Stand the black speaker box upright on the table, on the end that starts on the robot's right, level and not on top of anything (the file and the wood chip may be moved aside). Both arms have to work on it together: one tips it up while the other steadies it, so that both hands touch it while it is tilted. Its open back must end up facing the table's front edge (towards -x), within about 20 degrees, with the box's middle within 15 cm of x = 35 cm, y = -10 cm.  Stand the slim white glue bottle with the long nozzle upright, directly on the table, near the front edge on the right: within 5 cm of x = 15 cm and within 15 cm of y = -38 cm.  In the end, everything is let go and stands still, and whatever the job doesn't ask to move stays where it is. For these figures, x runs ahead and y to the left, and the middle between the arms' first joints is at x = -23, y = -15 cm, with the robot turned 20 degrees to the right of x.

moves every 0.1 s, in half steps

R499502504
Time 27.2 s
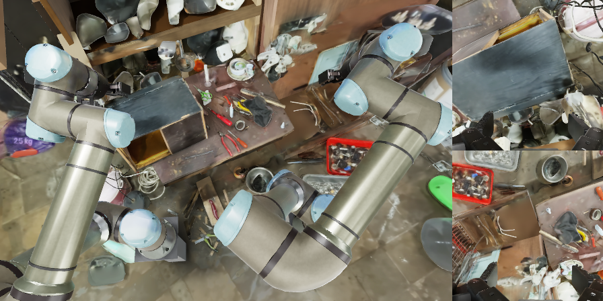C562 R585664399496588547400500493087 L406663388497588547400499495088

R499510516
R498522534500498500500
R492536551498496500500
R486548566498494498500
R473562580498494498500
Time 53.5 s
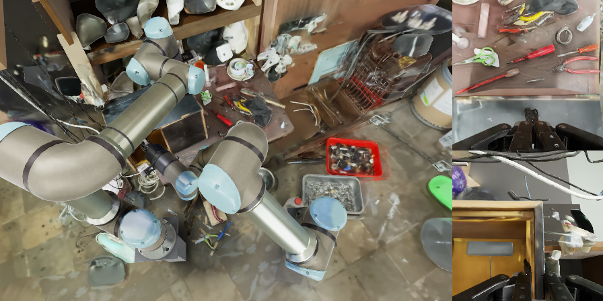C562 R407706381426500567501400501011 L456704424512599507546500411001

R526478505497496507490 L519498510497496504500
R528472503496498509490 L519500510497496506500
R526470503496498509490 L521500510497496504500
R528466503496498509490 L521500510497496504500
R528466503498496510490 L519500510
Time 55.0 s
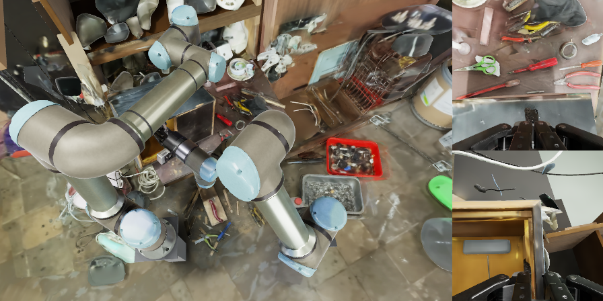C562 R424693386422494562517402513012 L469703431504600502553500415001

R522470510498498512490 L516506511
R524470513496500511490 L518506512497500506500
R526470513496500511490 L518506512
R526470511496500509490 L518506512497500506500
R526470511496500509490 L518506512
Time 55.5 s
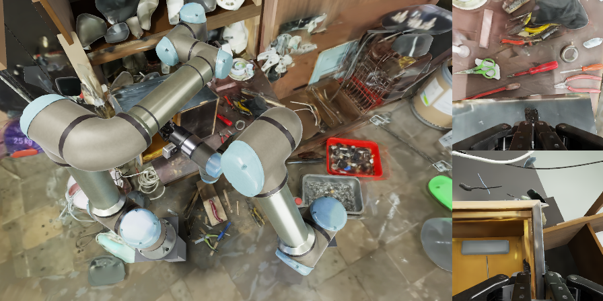C562 R429689389422491562524404516012 L473704434501600501553500415001

R522472510496502509490 L516506511497500506500
R522474510496500509490 L516506511
R524474511496500511490 L518508512497500506500
R528472513496500511490 L518510512
R528472513496500511490 L518510512497500506500
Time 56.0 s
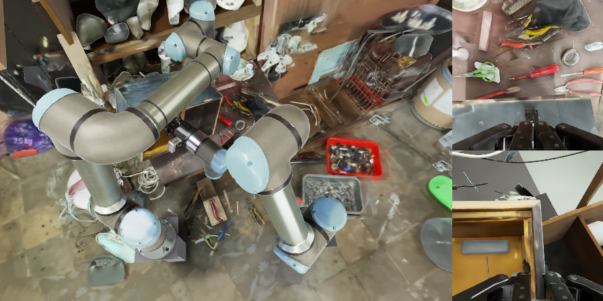C562 R433685392423489563531407521012 L477705436498600499553500415001

R528474513496500509490 L518510512497500506500
R528474513496500509490 L518508512497500506500
R524476511498500510490 L517508509
R524476513498502510490 L517510509497500504500
R524478513496502511490 L517512509497500506500
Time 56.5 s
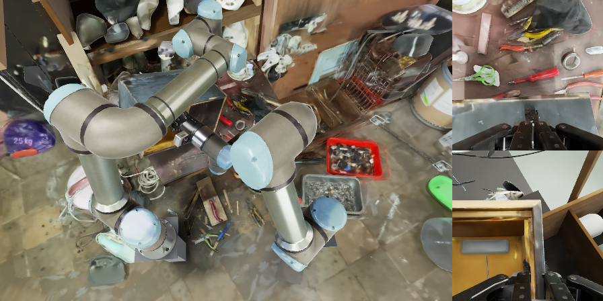C562 R439682395424486564536410524012 L480706439495600497553500415001

R528476515496502511490 L516512511495502505500
R530476516496500511490 L517512509497502506500
R528478513496500511490 L519512510
R528478513494502511490 L519512510497500506500
R521482510496502509490 L513510508
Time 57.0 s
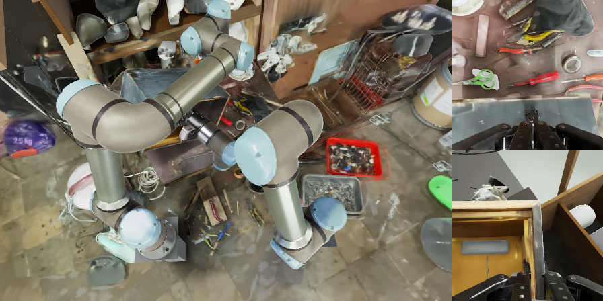C562 R444678399426483565544414528012 L484708441491599495552500415001

R522482510499502508490 L511510506497502504500
R522482510498500510490 L511512504497502504500
R528482513496502511490 L515514507497502506500
R528480515496502511490 L517514507497502506500
R528482515496502509490 L515514507497502506500
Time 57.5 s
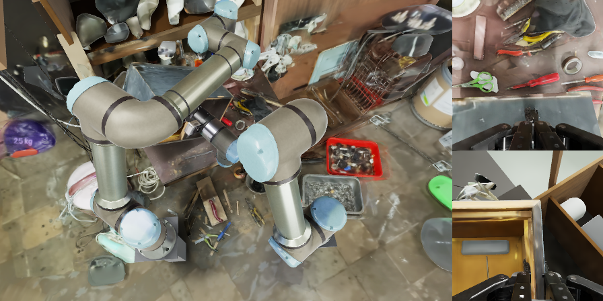C562 R449676403428481567550419530012 L487710442488599493551500414001

R530482516496502509490 L515514507497502506500
R523484508497502507490 L509512506
R523486508496502509490 L509514506
R524486511496500509490 L509514506497502504500
R530484514496500511490 L513516508497502506500
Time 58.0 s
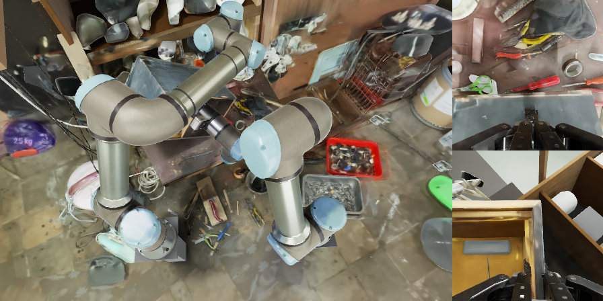C562 R455674406430479568555423533011 L490712444485599492550500413001

R530486514496502511490 L511516508497502507500
R530486514496502511490 L511518506497502506500
R530486514496502511490 L511518506497502506500
R526486511498502510490 L509516506497502506500
R526488511498502512490 L505516507497502506500
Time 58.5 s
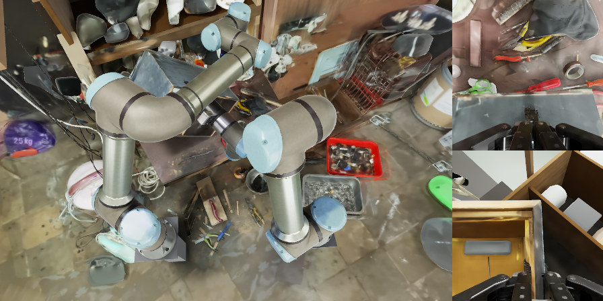C562 R460673410432477570560429535011 L493714445482598490549500413001

R528488511496502511490 L504518509497502506500
R530490514494502511490 L506520511495502505500
R530492514494502511490 L506520511495502507500
R530492514496502511490 L504520511497502507500
R523492508498502510490 L502516509497502506500
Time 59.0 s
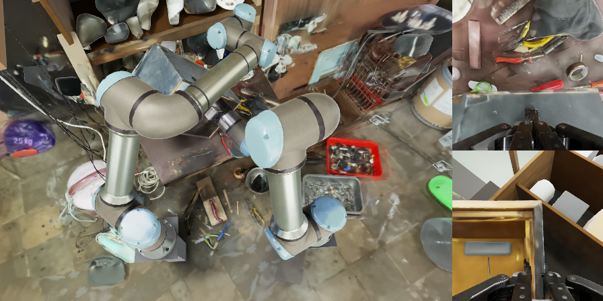C562 R467672413436475572567436537011 L495717448478597488547500412001

R523494508498502510490 L502516509497502506500
R525496509496502511490 L500518508497502506500
R530496512495502513490 L502520511497502506500
R530496512493502513490 L502520509497502507500
R524496511496502509490 L502516509497500506500
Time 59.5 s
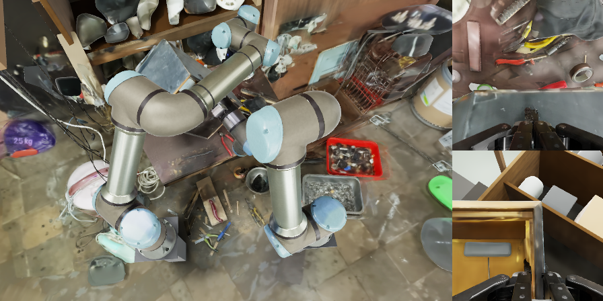C562 R472672416439472574573443538011 L495720449475596487546500411001

R524498511496500509490 L499516508497500506500
R524500511496500509490 L496520509497500506500
R530502514495500513490 L496522511497500507500
R528502511495500513490 L496522511497500507500
R530504512495500513490 L494520511497500507500
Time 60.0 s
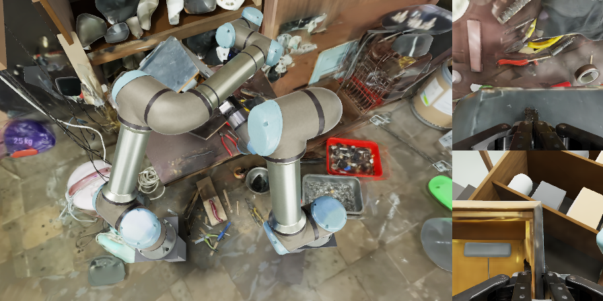C562 R478673420442470576578452541011 L496723452470594485546500411001

R528504511493500513490 L492518511497500507500
R526504511493500513490 L490516508497500507500
R524508511493500513490 L486514508495500507500
R524510511493500515490 L482514507495500507500
R521510510493500513490 L482512507497500507500
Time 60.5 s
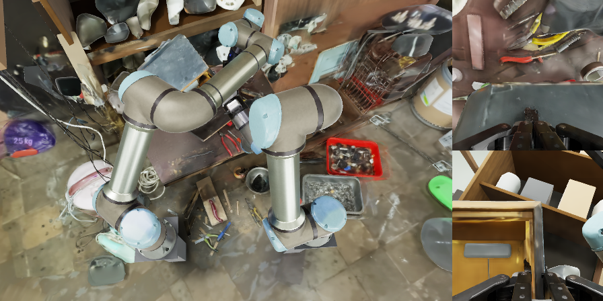C562 R484675422445469578582463543011 L494725454466592482546500411001

R511510506493500513490 L477510502497500507500
R504510503496500511490 L474508499497500506500
R496510497496500511490 L466508496497500506500
R491508496496500509490 L465510493
R491504494 L474504495499500504500
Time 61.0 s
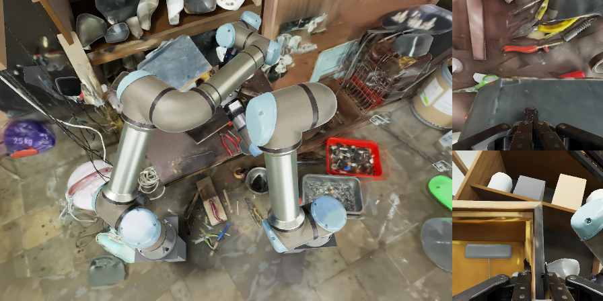C562 R485677423448468579585471544011 L488727453462591481546500411001

R487502493 L474502495
R485504491499498504490 L473502493497500504500
R483504491 L473504493
R483504491497500506490 L473502493
R479504490 L471502493
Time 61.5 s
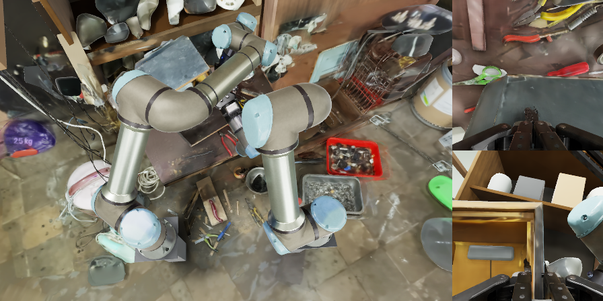C562 R482678422449467580586475544011 L483727452461590480546500411001

R478504490497500504490 L465502489500500502500
R479504490499498504490 L467502490499500504500
R478504490499498506490 L467502490
R476506487 L465504489
R481504490499500504490 L475502493
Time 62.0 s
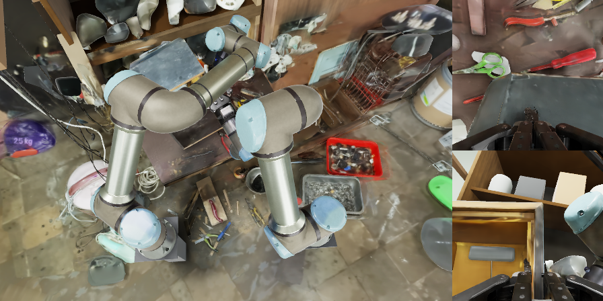C562 R477680420450466580587478545011 L476728449460589479546500411001

R481504490497500504490 L475502493498500502500
R481504490 L473502493
R474506487497498504490 L464504487497500504500
R479506490 L471502491
R479506490499500504490 L473502491
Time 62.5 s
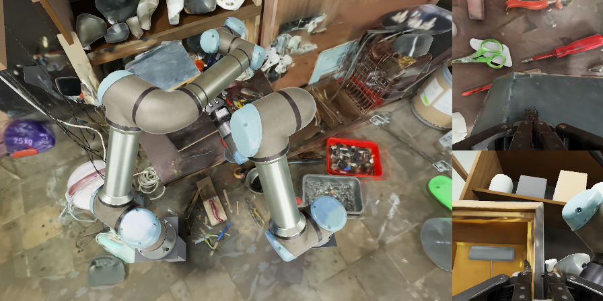C562 R473681418451467581587481545011 L471728447458588478546500411001

R479506490499500504490 L473502491
R474508487497498506490 L466504487500500502500
R479504490 L473502491
R480506488 L473502491499500504500
R482506488499500504490 L475502491
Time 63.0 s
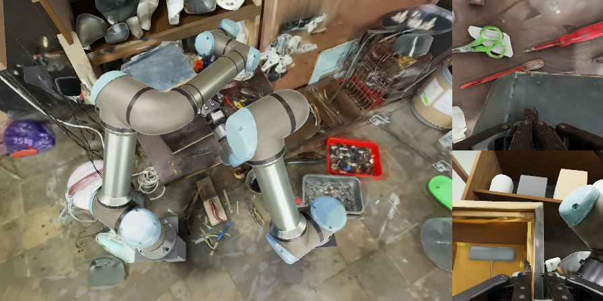C562 R469682417452466581588484545011 L465728445457588478546500411001

R478508486 L472504489
R482506488497500504490 L478502490
R484506489 L479502490498500502500
R486508489497498504490 L479502492
R486508489 L479502492
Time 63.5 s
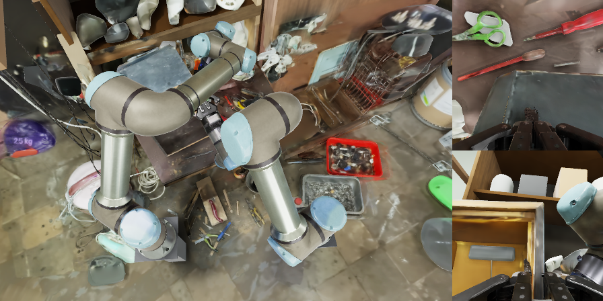C562 R466684415453466582588487545011 L460729443456587477546500411001

R485506491 L479502492500500502500
R487504492500500502490 L485502493
R487506492 L485502493
R489506492499500504490 L487502495500500502500
R489504492 L487502495
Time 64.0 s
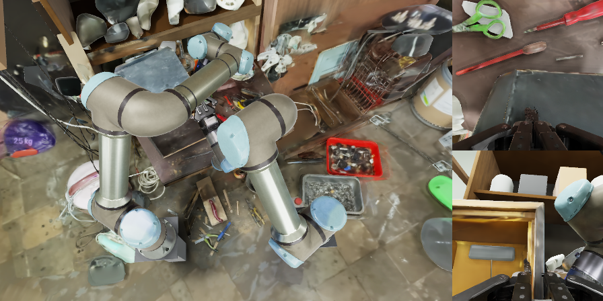C562 R464685414454466582589489545011 L457729442456587477546500411001

R491504492497498504490 L489502496
R491504492 L489502496
R491504494 L489502496
R493504495 L491502496500500502500
R495504495500498502490 L493502497
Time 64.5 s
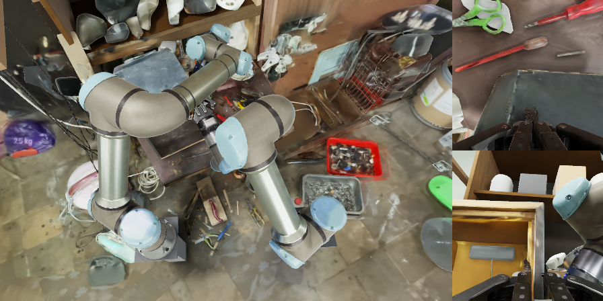C562 R463686413454466582589491546011 L455729441455586477546500411001

R495504495 L492502499
R495504495 L494502497
R493504493500500502490 L493502497498500502500
R495504495 L494502497
R495504495 L492502499
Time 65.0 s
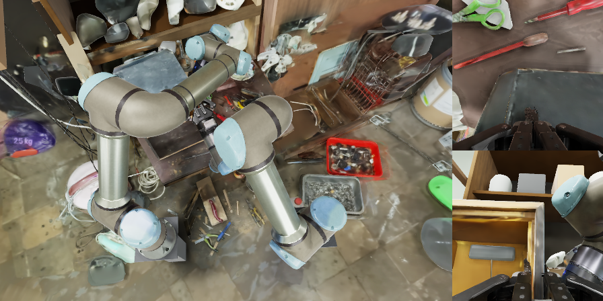C562 R463687413455466583589493545011 L454729440454586476546500411001

R497504495500498502490 L496504499
R499504496 L496504499
R499504496497498504490 L498504500
R500504498 L498504500500500502500
R500506498
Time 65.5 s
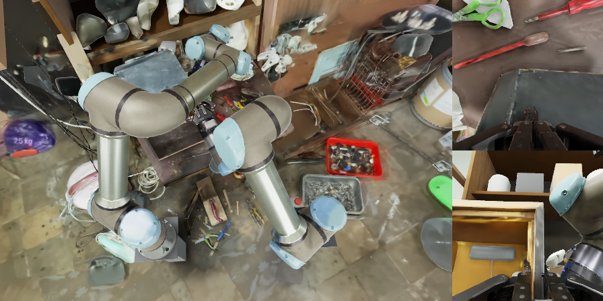C562 R463688413455466583589495546011 L454729440454586476546500411001

R501506496
R499504496
hold
hold
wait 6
R498500498500500502535 L502496502
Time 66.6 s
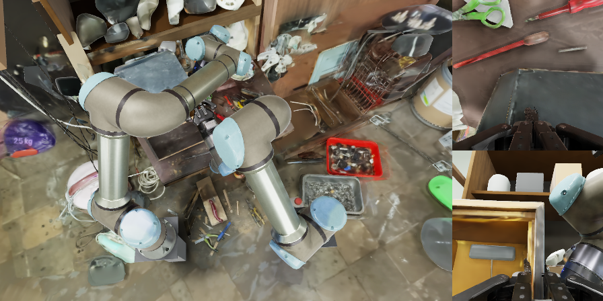C562 R463689412456466583589495546011 L453730440454585476546500411001

R498500498500500502535 L506492503
R496500497500498500535 L509486506
R498500498500498500524 L513482507
R505490487500496500511 L515478509
R512480478500494500500 L519474510
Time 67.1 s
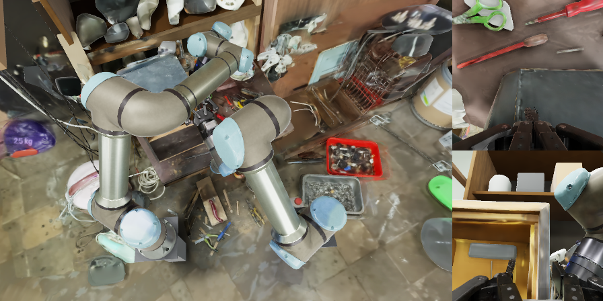C562 R463689411454466582588496547046 L456726441453585476546500411001

R516474470500490500500 L517476509
R515478474500490500500 L513480507
R513478476500492502500 L511482506
R513480476500492500500 L511482506
R509484483 L509488506
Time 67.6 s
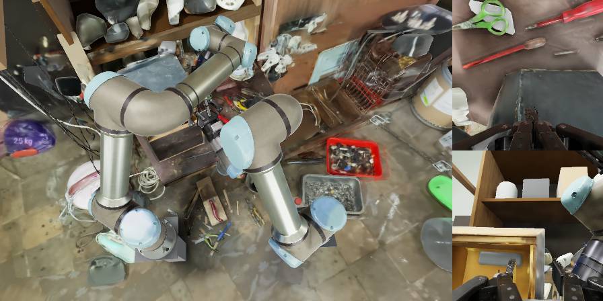C562 R466684405449466579585496553046 L458722443453585476546500411001

R509486483502494500500 L507490503
R507484483502494500500 L507490503
R510482479500494500500 L509488504
R510482481500494500500 L507490503
R509486483 L507490503
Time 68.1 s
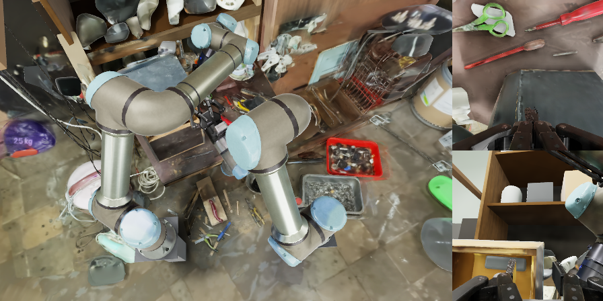C562 R468681401445466577582495557046 L460720443453585476546500411001

R509486485500494500500 L506490503
R507488487 L506490503
R506490491500496500500 L504494503
R506492491500496502500 L506494503
R506492491 L506494503
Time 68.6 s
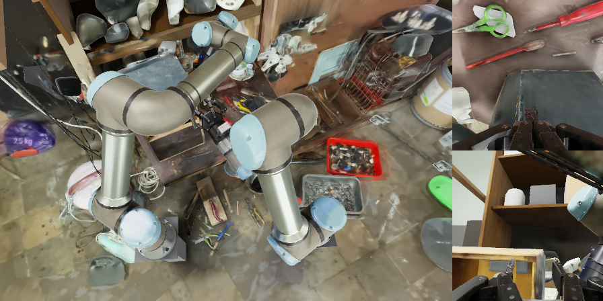C562 R469679399443466575580496559046 L461719444453585476546500411001

R506490491 L506494503
R504492491502498500500 L504494503
R504492491 L504496503
R503494493500496500500 L504494503
R503494494 L504496501
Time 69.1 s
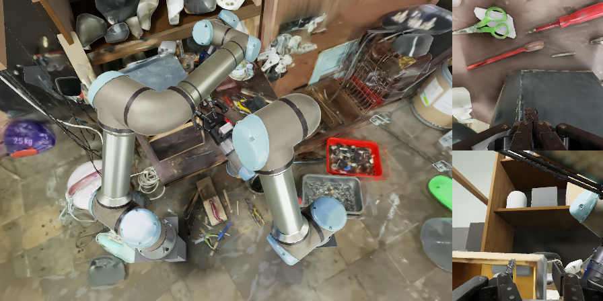C562 R470677397442466574579496561046 L461718444453585476546500411001

R503494494 L504496501
R503494494 L502496500
R503496494500498500500 L502496502
R503496494 L502496502
R503496494 L502496502
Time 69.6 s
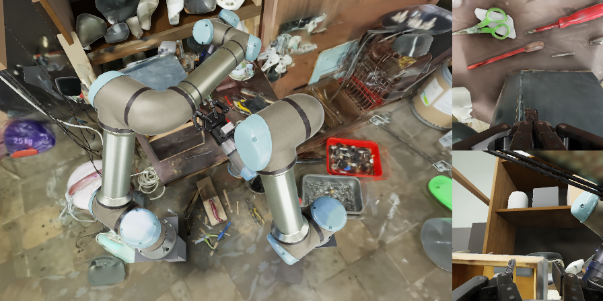C562 R471677396441466573578496562046 L462717445453585476546500411001

R503494494 L502496500
R503496496500498500500 L502496500
R503494494 L504496501
R503496496 L504496503
R501494494500498500500 L504496503
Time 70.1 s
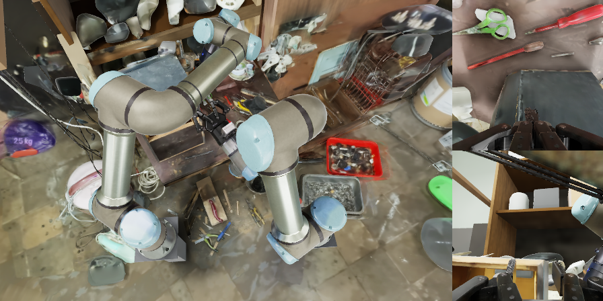C562 R471676395440466572578496563046 L462717445453585476546500411001

R501496496 L502496502
R503496494
hold
hold
hold
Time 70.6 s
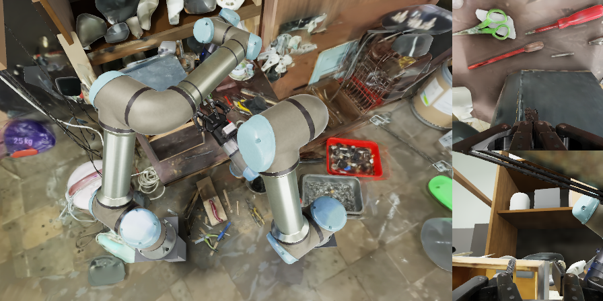C562 R471676395439466572577496563046 L462716445453585476546500411001

hold
hold
hold
hold
hold
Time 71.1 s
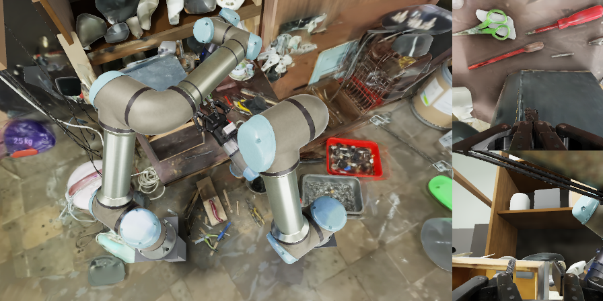C562 R472675394439466572577496563046 L462716445454585476546500411001

hold
hold
hold
hold
hold
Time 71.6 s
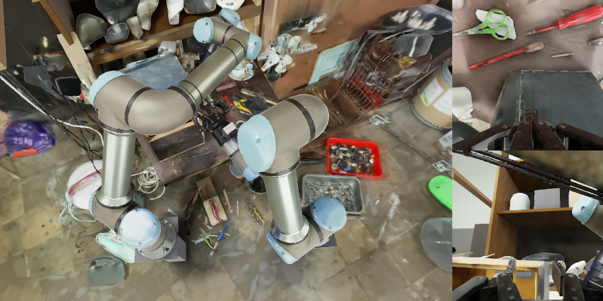C562 R472675394439466572577496563046 L462716445454585476546500411001

done
